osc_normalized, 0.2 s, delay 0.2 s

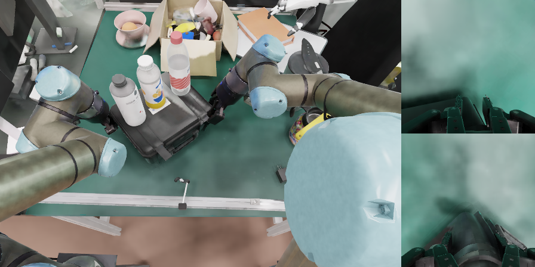R 505 -19 89, -7 47 -88, -99 8 12, 60. L 475 295 85, 29 -1 -96, 79 56 24, 30. Camera 71 -8 771, 47 1 -88, 3 -100 0

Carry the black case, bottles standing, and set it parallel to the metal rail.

[0.001, -0.009, 0.002, 0.000, 0.000, 0.000, -0.36, 0.001, -0.009, 0.000, 0.000, 0.000, 0.000, 0.33]
